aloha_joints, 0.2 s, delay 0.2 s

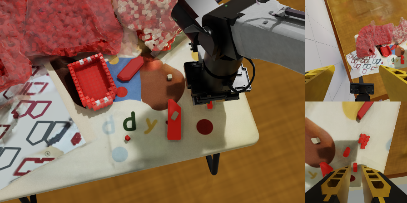R joints 34 114 76 -52 1 26, 299 -112 19, 0 -1 -100, 13 -99 1, 20. L joints 13 76 97 -83 5 11, 273 359 315, 48 2 -87, 2 -100 -1, 94. Camera -2 4 703, 39 -1 -92, -1 -100 1
[0.229, 1.326, 1.694, -1.445, 0.095, 0.191, 1.00, 0.587, 1.997, 1.330, -0.909, 0.020, 0.460, 0.21]

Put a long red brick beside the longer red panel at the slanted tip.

[0.229, 1.326, 1.694, -1.445, 0.095, 0.191, 1.00, 0.587, 1.994, 1.311, -0.891, 0.003, 0.486, 0.21]
